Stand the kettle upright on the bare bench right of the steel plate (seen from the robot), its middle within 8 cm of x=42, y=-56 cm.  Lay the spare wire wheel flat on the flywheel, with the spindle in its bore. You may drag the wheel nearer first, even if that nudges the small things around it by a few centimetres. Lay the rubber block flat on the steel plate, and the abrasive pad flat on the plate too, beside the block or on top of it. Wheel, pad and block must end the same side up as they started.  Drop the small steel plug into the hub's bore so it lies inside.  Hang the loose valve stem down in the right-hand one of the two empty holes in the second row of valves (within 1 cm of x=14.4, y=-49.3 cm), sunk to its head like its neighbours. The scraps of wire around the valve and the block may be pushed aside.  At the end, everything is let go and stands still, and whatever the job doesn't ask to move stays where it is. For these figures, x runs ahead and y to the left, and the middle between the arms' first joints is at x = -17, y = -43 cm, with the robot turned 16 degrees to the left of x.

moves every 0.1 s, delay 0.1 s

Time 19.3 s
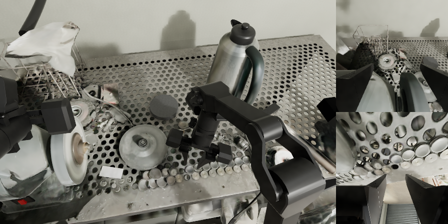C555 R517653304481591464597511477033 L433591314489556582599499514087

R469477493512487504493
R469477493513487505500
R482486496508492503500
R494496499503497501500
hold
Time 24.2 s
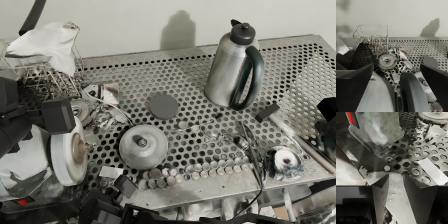C555 R449661281436562545557499582025 L433591314489556582599499514087

R493500498
R494501498500501502500
R495500499
R496500499501501501500
R495499499
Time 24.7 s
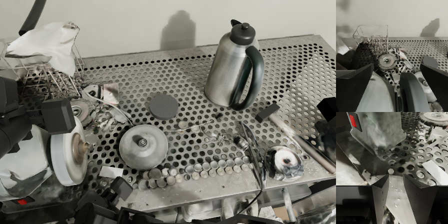C555 R447662280435560547559500581025 L433591314489556582599499514087

R495500498501501501500
R495500498
R495500498500501501500
R495500499501500502500
R495501499
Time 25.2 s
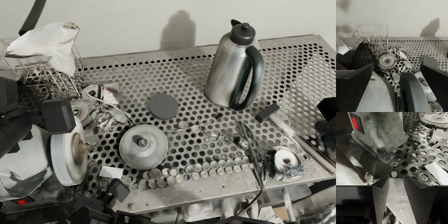C555 R444661279435558548560500580025 L433591314489556582599499514087

R495501498500500501500
R496501498
R498500499
hold
hold
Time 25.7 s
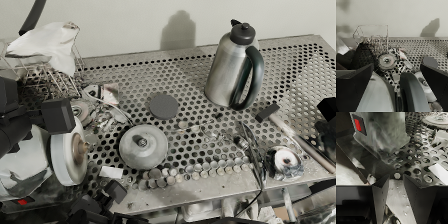C555 R443662279434558549560500580025 L433591314489556582599499514087

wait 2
R497505502501501500500
R494510505
R494510506
R495508505
R495507505
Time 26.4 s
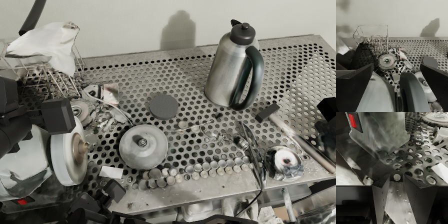C555 R441665281435557550561500580025 L433591314489556582599499514087

R496506504
R497505503
R499504501500500500482
R500503501500500499482
R501503500499500499493
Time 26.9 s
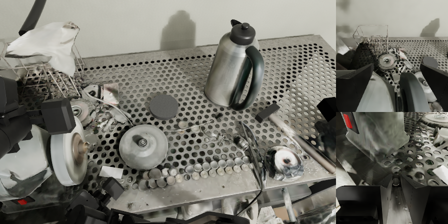C555 R439666283434556551561500579010 L433591314489556582599499514087

R501503499
R501503499
R501504499
R515489488
R529473478
R538467471
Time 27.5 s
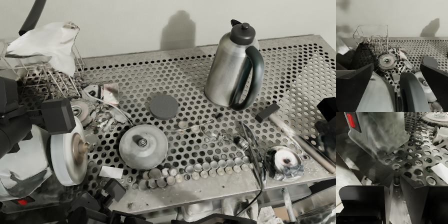C555 R445661278435557549560500580011 L433591314489556582599499514087

R540468471
R525483483
R509495495
hold
hold
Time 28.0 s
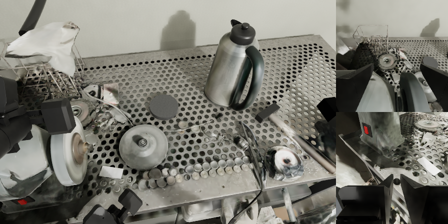C555 R455653271435557550561500579011 L433591314489556582599499514087

hold
R501500502
R504499509500502500500
R509499520500504499500
R516499529500507498500
R522498538499509498500
R529498545499511498500
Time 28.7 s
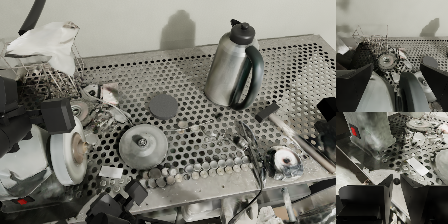C555 R461652282440558555568499574011 L433591314489556582599499514087

R536498550499513498500
R543497552499514498500
R551496554499515497500
R559497552498517497500
R566497550498518498500
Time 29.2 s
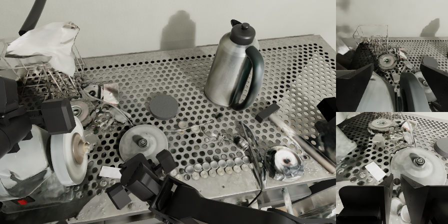C555 R483651308458562567584498555011 L433591314489556582599499514087

R571497545497519498500
R577497539497519498500
R580498531497519498500
R583499523497520498500
R584499515497520499500
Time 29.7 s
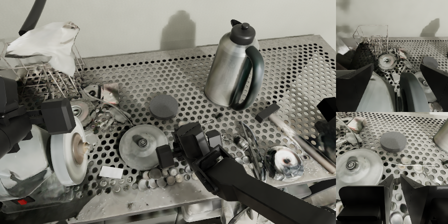C555 R522649326484566573597497523011 L433591314489556582599499514087

R583499507497520500500
R580500499497520500500
R575500492497520500500
R572501486497519500500
R566501481497518501500
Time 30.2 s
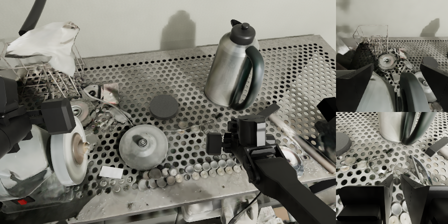C555 R561649325510570571599498488011 L433591314489556582599499514087

R559501477498517501500
R551502475498516501500
R545502474498515502500
R539501474498513502500
R532501476499512501500
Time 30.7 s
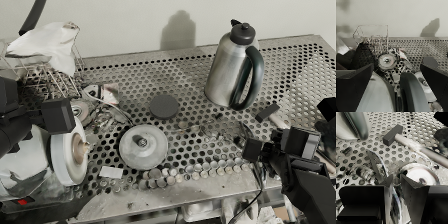C555 R586649313527573563592499461011 L433591314489556582599499514087

R525502479499510501500
R518502483499508501500
R513501487500505500500
R507501493
R503501497
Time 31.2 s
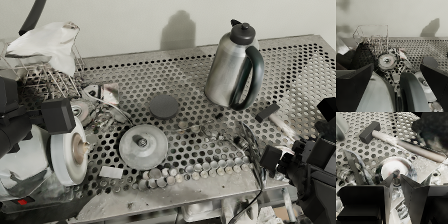C555 R595650305534573559587500450011 L433591314489556582599499514087

hold
hold
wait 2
R502502505
R505503510
R506504513
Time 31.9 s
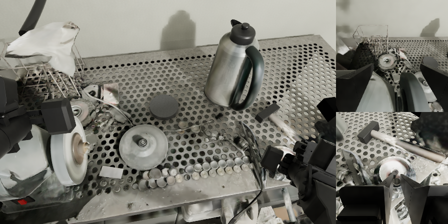C555 R595651307534573559587500451011 L433591314489556582599499514087

R505503510
R504504508
R504505509
R504505507
R503504505
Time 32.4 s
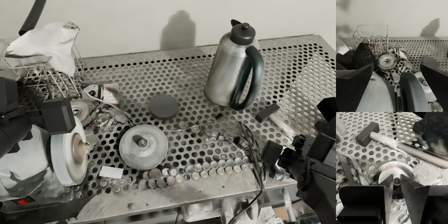C555 R598653311533573559587500451011 L433591314489556582599499514087

R502503502500501501511
R500501501500501500511
R500500500500500500507
hold
hold
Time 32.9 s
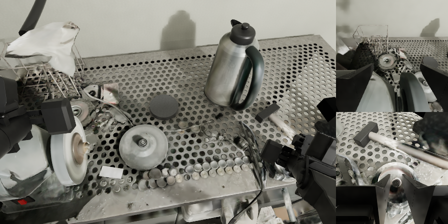C555 R598654312534573559587500450021 L433591314489556582599499514087

hold
hold
R490484497500500500506
R480469494500500500506
R470466490500500500513
R465469488500501500508
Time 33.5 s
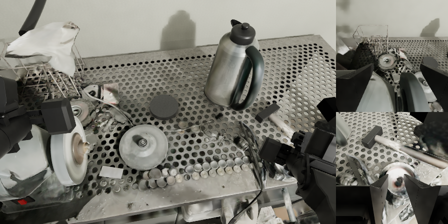C555 R591644310534573559587499451031 L433591314489556582599499514087

R477483492500500501505
R493495497
hold
hold
hold
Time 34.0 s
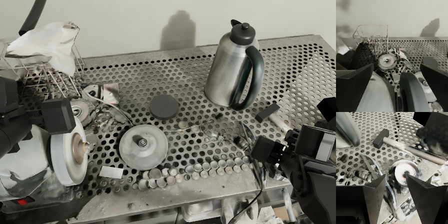C555 R585640308533574559587500451036 L433591314489556582599499514087

hold
R499500502
R497499509499500501500
R494498519498501502500
R490497529498501503500
R486500537497500503500
R480504543497500503500
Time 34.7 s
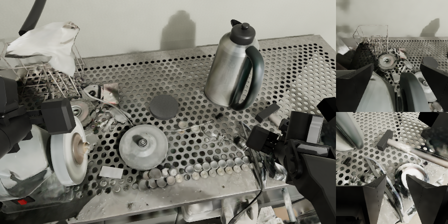C555 R581640318531577556587501451036 L433591314489556582599499514087

R474508548497500503500
R469513551497500503500
R464519550496500502500
R460524547496500501500
R459526541
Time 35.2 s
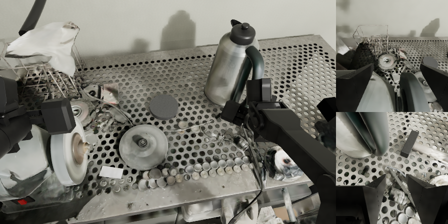C555 R566647343528581551587501450036 L433591314489556582599499514087

R461527534498500500500
R465525527
R472520519498500500500
R484513510
R493505505
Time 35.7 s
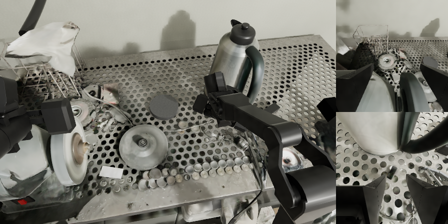C555 R550658355528583548587499451036 L433591314489556582599499514087

R499502501
hold
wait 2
R501505503499502501500
R502510506498503501500
R503513506498503501500
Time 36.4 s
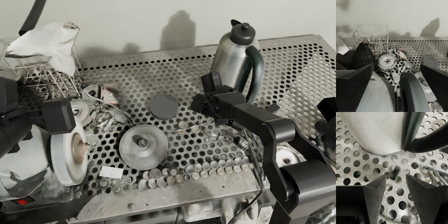C555 R550661356529584547586499449036 L433591314489556582599499514087

R501509504
R501507503
R501508504
R501508504
R501506502
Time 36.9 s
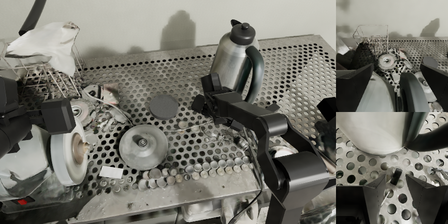C555 R551665358529584545585499447036 L433591314489556582599499514087

R500503501500500501495
R500502500499500500495
R500500500499500500492
R500500500500500500492
R500500500500500500495
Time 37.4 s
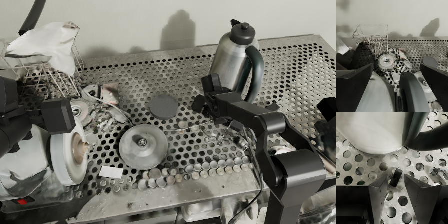C555 R551666358529585545585499447018 L433591314489556582599499514087

R499501499500499500492
R500499500500500500492
R500500500500500500493
R500499500500500500495
R500500500500500500495
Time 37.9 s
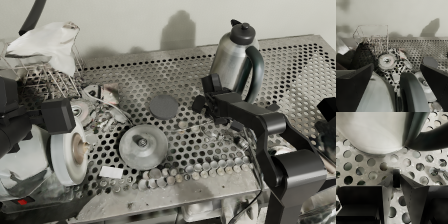C555 R551666358529585545585499447012 L433591314489556582599499514087

R500500500500500500495
R500500500500500500495
R500500500500500500495
R494486498500497500506
R488473495500495500500
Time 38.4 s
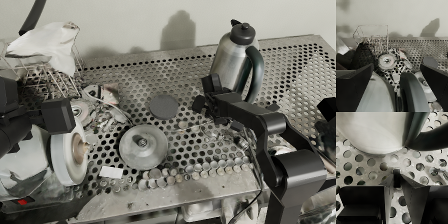C555 R551665358528585545585499448011 L433591314489556582599499514087

R480472498500491500500
R476479501500488500500
R485489501500491500500
R495496500500497500500
hold
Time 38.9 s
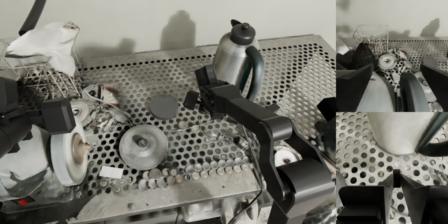C555 R543655357522585549592499460011 L433591314489556582599499514087

hold
hold
hold
R494500503500497500500
R474500509499488500500
R449498515498476500500
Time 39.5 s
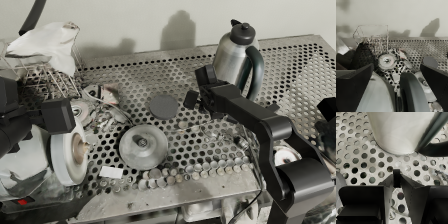C555 R540655359520585549594499465011 L433591314489556582599499514087

R428496516498467500500
R415496513499462500500
R412496508501461500500
R419497501502464500500
R433497497502470500500
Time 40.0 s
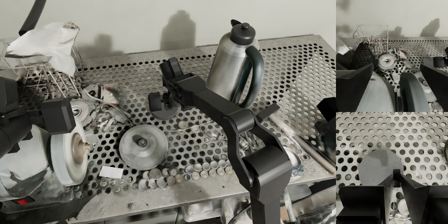C555 R500654364486585551596500527011 L433591314489556582599499514087

R458498496501481500500
R484498499500492500500
R498500500
hold
hold
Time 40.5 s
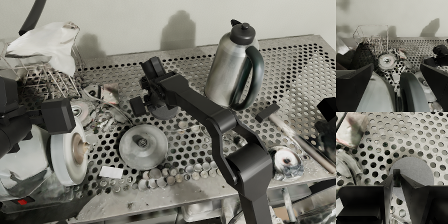C555 R490654363478585548591500542011 L433591314489556582599499514087

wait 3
R499506500500500500490
R500511501
R500514501
R500512500
R500510501
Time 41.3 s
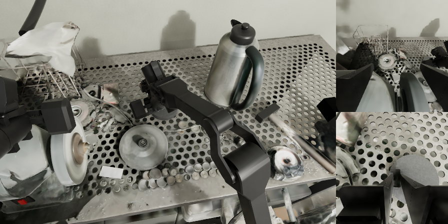C555 R490658363478585548591500543011 L433591314489556582599499514087

R500508501
R500506500
R501504500500500500514
R501501500501500500513
R501500500500500500512
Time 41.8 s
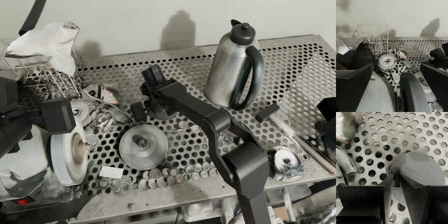C555 R490661363478585548591500543028 L433591314489556582599499514087

hold
hold
hold
hold
hold
R495487499501498500515
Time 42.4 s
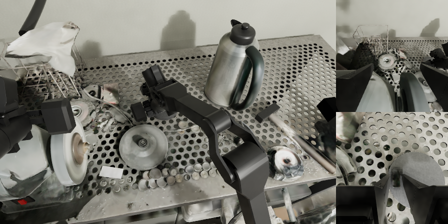C555 R490661363478585548591500543022 L433591314489556582599499514087

R490475497501495501515
R483473495502491501533
R479479494502488501524
R486490496501492501515
R494496498500497501500
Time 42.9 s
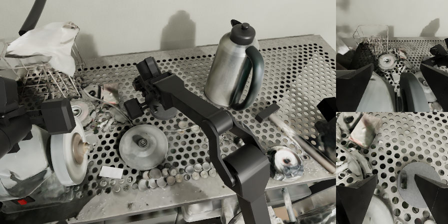C555 R483651361470583546583500555064 L433591314489556582599499514087

hold
hold
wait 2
R486503498501492501500
R456511489503476502500
R433518479505462504500
